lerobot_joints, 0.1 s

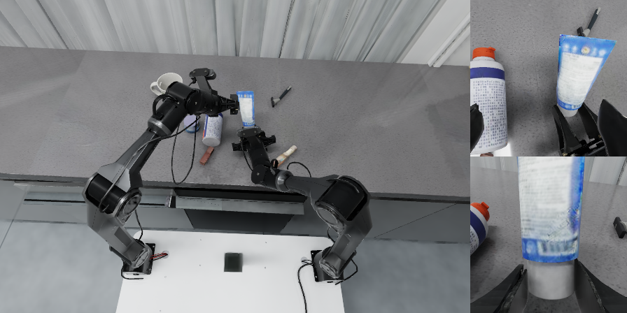R joints 44 104 -52 55 -44 -36, 408 -41 57, 94 19 -29, 22 -97 9, 34. L joints -32 98 -102 -4 56 -28, 398 51 187, 54 -34 -77, -16 -94 30, 88. Camera -109 8 795, 48 0 -88, 3 -100 2
{"right_j1.pos": 43.8, "right_j2.pos": 103.6, "right_j3.pos": -51.6, "right_j4.pos": 55.4, "right_j5.pos": -43.8, "right_j6.pos": -36.5, "right_grip.pos": 34, "left_j1.pos": -31.5, "left_j2.pos": 97.9, "left_j3.pos": -101.5, "left_j4.pos": -3.7, "left_j5.pos": 56.5, "left_j6.pos": -27.8, "left_grip.pos": 89}

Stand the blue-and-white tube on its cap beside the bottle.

{"right_j1.pos": 46.2, "right_j2.pos": 104.2, "right_j3.pos": -53.5, "right_j4.pos": 56.7, "right_j5.pos": -49.4, "right_j6.pos": -40.3, "right_grip.pos": 0, "left_j1.pos": -32.6, "left_j2.pos": 97.8, "left_j3.pos": -107.0, "left_j4.pos": -4.4, "left_j5.pos": 60.7, "left_j6.pos": -29.1, "left_grip.pos": 88}
